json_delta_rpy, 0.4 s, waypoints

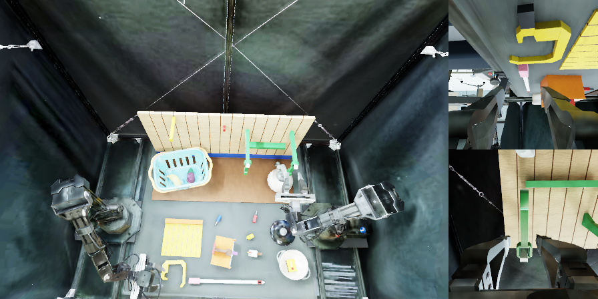R 160 -286 246, 100 -1 0, 1 100 1, 36. L -230 230 91, -7 -74 -66, 100 -9 0, 44. Camera -216 12 1228, 44 -1 -90, 2 -100 2

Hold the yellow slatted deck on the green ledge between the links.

{"right": {"position": {"x": -2.3, "y": 5.5, "z": -3.2}, "rotation": {"roll": 1.0, "pitch": 1.4, "yaw": -0.4}, "grip": 0.59}, "left": {"position": {"x": -0.2, "y": 0.1, "z": -0.1}, "rotation": {"roll": 0.0, "pitch": -0.1, "yaw": 0.1}}}
